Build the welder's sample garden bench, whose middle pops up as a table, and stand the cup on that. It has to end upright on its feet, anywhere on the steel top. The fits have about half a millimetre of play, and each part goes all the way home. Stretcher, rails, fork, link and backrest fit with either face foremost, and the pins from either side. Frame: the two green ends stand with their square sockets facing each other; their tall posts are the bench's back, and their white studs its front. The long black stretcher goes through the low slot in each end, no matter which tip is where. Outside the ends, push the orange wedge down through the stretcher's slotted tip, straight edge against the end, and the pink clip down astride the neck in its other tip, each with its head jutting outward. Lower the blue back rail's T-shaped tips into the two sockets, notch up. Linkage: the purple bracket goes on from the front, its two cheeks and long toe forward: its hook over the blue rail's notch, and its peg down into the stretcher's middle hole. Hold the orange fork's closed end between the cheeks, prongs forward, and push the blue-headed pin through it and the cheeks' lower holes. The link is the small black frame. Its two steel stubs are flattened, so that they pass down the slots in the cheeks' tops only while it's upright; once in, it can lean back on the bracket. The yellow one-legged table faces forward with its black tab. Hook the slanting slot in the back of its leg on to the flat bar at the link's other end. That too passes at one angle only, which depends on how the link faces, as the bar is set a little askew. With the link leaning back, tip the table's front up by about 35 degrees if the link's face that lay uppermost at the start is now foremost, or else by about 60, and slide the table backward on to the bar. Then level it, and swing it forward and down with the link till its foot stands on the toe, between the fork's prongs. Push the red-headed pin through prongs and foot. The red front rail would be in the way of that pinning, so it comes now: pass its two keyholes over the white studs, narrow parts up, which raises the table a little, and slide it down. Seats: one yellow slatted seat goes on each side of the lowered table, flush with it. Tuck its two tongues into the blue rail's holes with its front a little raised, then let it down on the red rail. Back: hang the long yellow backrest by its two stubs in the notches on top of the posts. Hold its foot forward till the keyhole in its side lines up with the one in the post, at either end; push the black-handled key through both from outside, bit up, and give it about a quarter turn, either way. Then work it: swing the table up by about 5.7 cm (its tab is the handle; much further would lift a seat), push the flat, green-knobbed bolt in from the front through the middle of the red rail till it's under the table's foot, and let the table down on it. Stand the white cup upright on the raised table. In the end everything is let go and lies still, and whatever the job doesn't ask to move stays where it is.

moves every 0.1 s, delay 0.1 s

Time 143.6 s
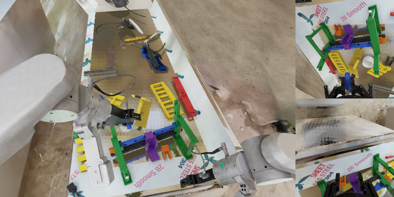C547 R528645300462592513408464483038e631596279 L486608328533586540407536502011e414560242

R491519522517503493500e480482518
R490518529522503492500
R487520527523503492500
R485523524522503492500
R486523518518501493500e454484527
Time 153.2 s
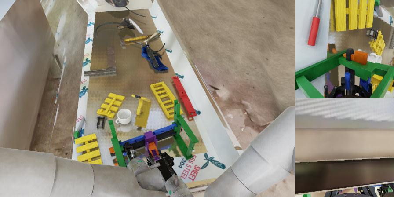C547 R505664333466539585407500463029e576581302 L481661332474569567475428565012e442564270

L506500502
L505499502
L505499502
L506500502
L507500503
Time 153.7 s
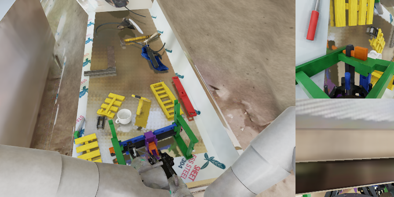C547 R505664333466539585407500463029e576581302 L484661333474569567475428564012e445564271

L508500503
L509500503
L506500501e500504503
L502500500e497504502
hold
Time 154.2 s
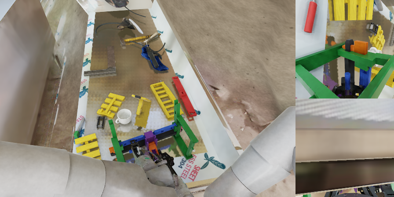C547 R505664333466539585407500463029e576581302 L486661335474569568475428564012e447565272

hold
hold
R500500499500501500520
R500500499500501500520
R499500499500500500517
R500500500
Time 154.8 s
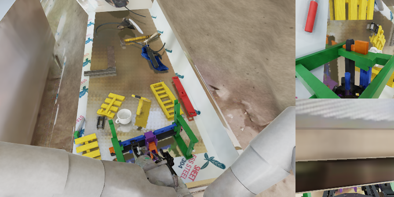C547 R505664333466539586407500463044e576581302 L487661335474569568475428564012e446566272

hold
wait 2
R502498497
R503497493
R506495487499498501500
R508493484499497502500
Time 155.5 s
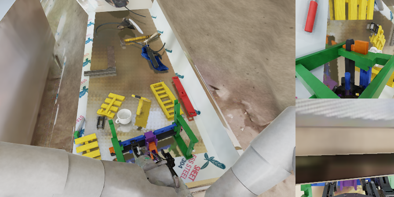C547 R506663332467539586407500463047e576581302 L487661335475569568475428564012e446566272

R512494487497495506500
R514496490494493509500
R519498495493492510500
R519497498493491512500e580514481
R520498500493492512500e582520473
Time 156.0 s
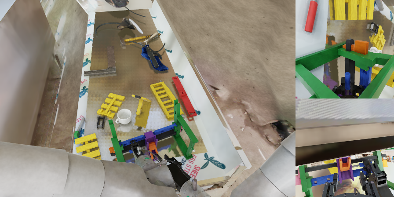C547 R509660325447539575415484449047e594579298 L487661335475569568475428564012e446566272

R522501501492494511500
R517501501494495508500
R514500503496497506500e540516474
R508500503498499503500e526515483
R507501503
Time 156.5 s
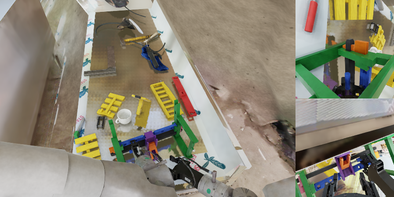C547 R515660324432537564426466441047e621586287 L487661335475569568475428564012e446566272

hold
hold
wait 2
L504500501
L507500503
L509500504
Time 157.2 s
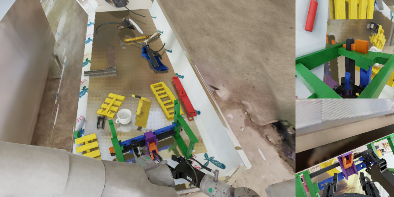C547 R516660325433537564426466442047e624588285 L487661335475569568475428564012e447566273

L508500504499500499490
L505500503
L505500503
L506500503
L505500502
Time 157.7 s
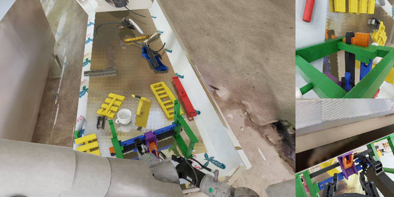C547 R516660325433537564426466442047e624588285 L491661336475570567474429565012e449566274

L505500503500501499490
L507500504
L506500503
L503500501
hold
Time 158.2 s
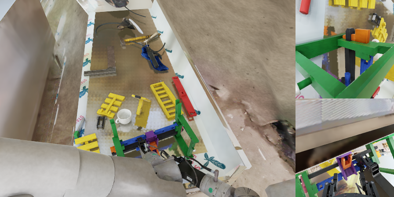C547 R516660325433537564426466442047e624588285 L493661337477570567474429566012e450567274

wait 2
L501500499501498499490
L501500499501495497490
L502500500500497498490
L502499501
L502499501
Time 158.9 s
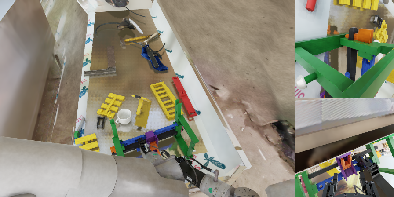C547 R516660325433537564426466442047e624588285 L493662337476571566470429564011e451567274

L503499502
L502500501
hold
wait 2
L501500500500500500516
L501500500500500500516
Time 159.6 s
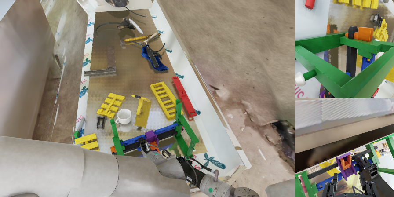C547 R516660325433537564426466442047e624588285 L494661337476571566470429564012e451567275

L500500500500500500513
hold
hold
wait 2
L502494494
L503488488
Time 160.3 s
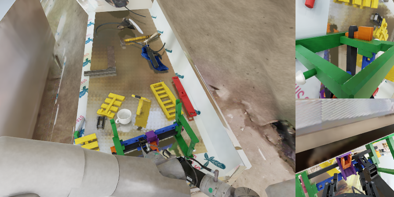C547 R516660325433537564426466442047e624588285 L494661337476571566470430564026e451566274

L507477483501500499500
L509471480501499498500
L508463490502494488514
L504460500503488479514
L499462511503484473509
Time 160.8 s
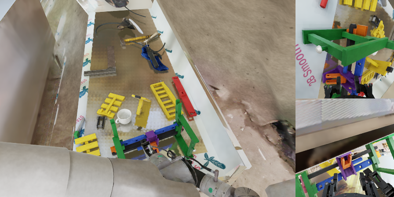C547 R516660325433537564426466442047e624588285 L497649330479573565457434561034e448559268

L498465517502483470500
L496468519501483467500
L496468519501484466500e454518486
L495470517499485466500e455523486
L495471516498487466500
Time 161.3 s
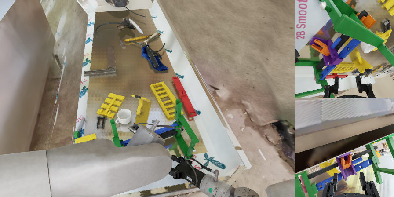C547 R516660325433537564426466442047e624588285 L497632337504577564414470541040e427562259

L494470516498488465500
L493471515498488465500
L492471514497489465500
L492472513496491465500
L489473514496491465500e475532485
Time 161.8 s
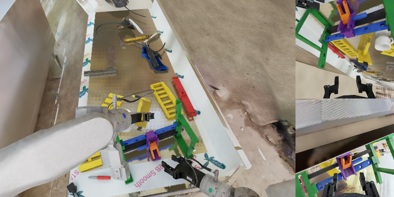C547 R516660325433537564426466442047e624588285 L495619344535568564406525524040e411572252

L488474513496491465500e478533486
L487477512495493464500
L486478512495493464500
L482480514495493465500
L481482513495493466500
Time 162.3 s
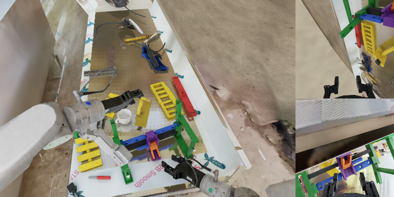C547 R516660325433537564426466442047e624588285 L491605350563540566440580508040e401587244

L477486514494493466500
L477489513493493465500
L474494515492492466500e495525493
L473498515492492467500e496525495
L471504516491491466500
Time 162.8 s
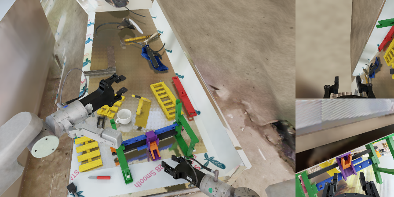C547 R516660325433537564426466442047e624588285 L481596356569504572500600495040e397598239

L470510516490490467500
L470517516488489468500
L470522516487489469500
L472530514485488471500
L473536514483487472500
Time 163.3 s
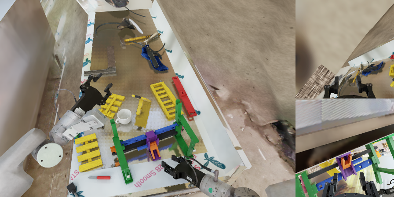C547 R516660325433537564426466442047e624588285 L463601366544481588565574483040e396607238

L477543511481487473500
L478549510480486475500e503520503
L482557506478486478500e504521503
L485563502475486479500
L491561497476488483500
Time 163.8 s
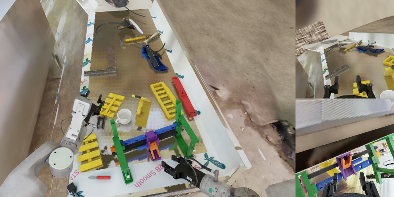C547 R516660325433537564426466442047e624588285 L449627371513503599595529487040e398615240

L495555494478490486500
L498550492480492489500
L499544491482494492500e505514504
L500536491485495494500e505514503
L501532491487496495500
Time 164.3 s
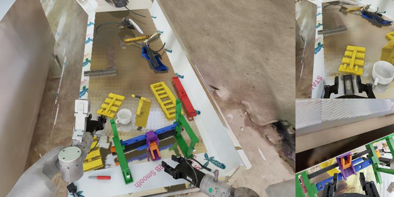C547 R516660325433537564426466442047e624588285 L446652368502537593600506496040e400620242

L501524494492498497500
L500518497496498499500
L500511499
L501504500
hold
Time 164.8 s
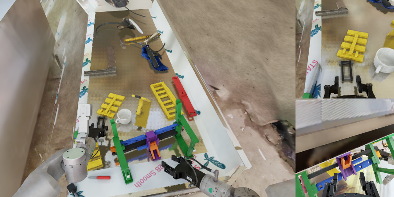C547 R516660325433537564426466442047e624588285 L447664365500549587600501500040e401623244

hold
L500503505
L500506510
L501507512499500499500
L501507512
L500506513
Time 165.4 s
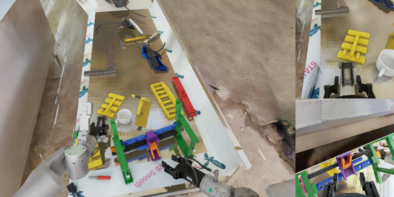C547 R516660325433537564426466442047e624588285 L447666368500549587600500500040e402624246

L501506513
L501505512
L501505512
L500503508501500500460
L500500503500500500460
